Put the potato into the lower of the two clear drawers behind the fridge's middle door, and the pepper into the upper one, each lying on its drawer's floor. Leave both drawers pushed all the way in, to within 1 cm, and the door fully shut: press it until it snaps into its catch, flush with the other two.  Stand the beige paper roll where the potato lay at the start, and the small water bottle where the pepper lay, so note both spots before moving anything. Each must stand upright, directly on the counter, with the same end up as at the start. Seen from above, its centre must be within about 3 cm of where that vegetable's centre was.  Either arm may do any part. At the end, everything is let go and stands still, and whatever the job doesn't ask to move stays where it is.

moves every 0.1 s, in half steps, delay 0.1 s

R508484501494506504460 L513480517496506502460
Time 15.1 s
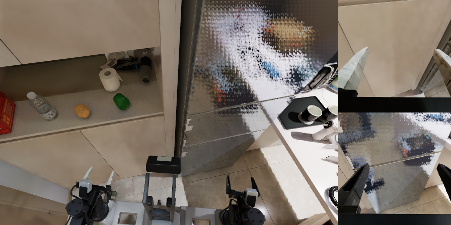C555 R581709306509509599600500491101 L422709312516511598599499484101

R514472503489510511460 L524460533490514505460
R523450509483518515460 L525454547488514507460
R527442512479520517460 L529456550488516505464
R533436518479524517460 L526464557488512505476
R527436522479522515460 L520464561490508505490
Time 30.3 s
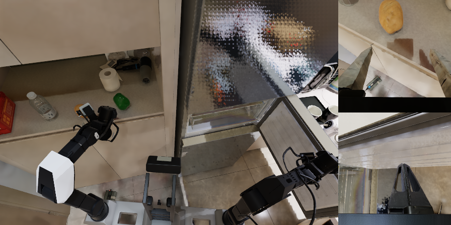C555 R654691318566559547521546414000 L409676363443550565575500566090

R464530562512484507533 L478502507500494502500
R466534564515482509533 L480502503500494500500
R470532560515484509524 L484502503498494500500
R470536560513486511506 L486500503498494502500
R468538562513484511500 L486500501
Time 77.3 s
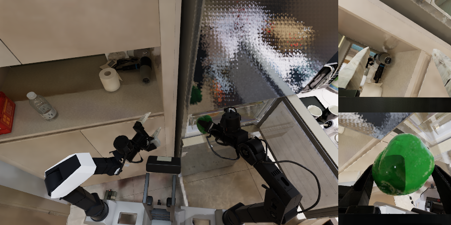C555 R541672352461560570580559493081 L482670357552496586544587477098

R566514524496490462490 L437498550487482481500
R564514526494488462490 L437496550487482481500
R564514524492488464490 L435494550487482481500
R560516524490486467490 L433492548487482479500
R556516523488484467490 L433492546485480477500
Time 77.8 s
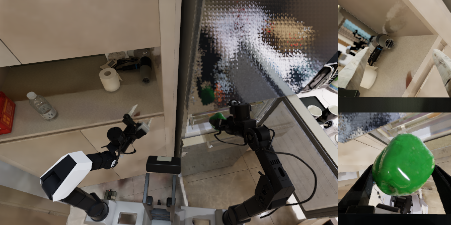C555 R557675358477574563596529502081 L468671369540501592561575473098

R548520523486482469490 L433492544485478477500
R542524523486482471490 L433492542485480477500
R535542522484482475490 L431492542484480475500
R531556520485482477490 L429490543484478475500
R523570517487488485490 L431490542484476473500
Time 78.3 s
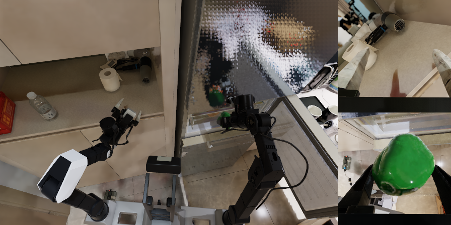C555 R568682362488585552599504516081 L452670379525509596579556474098

R513576511492494493490 L432492540484476473500
R504574506494496498490 L433494542486478473500
R500568500 L433494542488478473500
R500550498 L431494544488476475500
R498540498 L433494544490476475500
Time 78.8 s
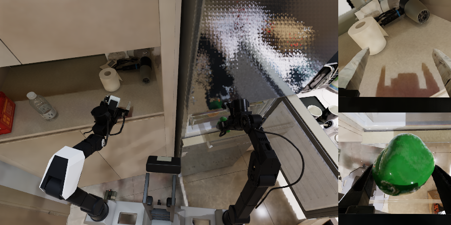C555 R571698366490588546598500520081 L437669388510517598594531485098

R498530498 L433494546492476474500
R498526498 L435496546492476474500
R498518498 L441498546495478476500
R498512498 L451498543497482482500
R498508500 L462500536499486486500
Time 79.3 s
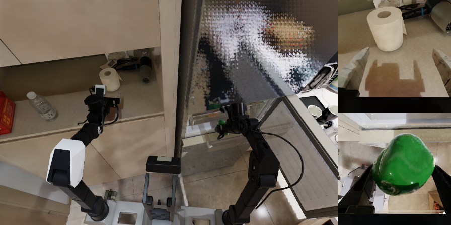C555 R570704366490588546598500520081 L423668398497522597600510501098

R498508500 L472500532499492490500
R498506500 L480502527500494494500
R498506498 L483502523500494494500
R498506498 L487502519500496496500
R498506498 L487502517500496496500
